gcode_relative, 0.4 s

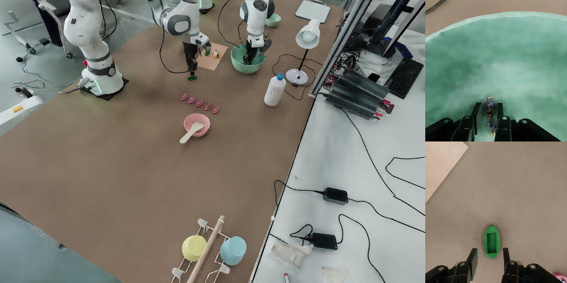R 330 -238 48, 7 -10 -99, 75 -65 12, 37. L 573 30 22, 0 6 -100, -14 -99 -6, 24. Camera 861 -1142 883, -21 53 -82, 89 45 6

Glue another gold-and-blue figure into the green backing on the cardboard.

T1 G91 G1 X0.0 Y0.0 Z0.0 A0.0 B0.0 C0.0 S37.0
T2 G91 G1 X0.5 Y0.1 Z-0.2 A0.0 B0.0 C0.0 S24.1
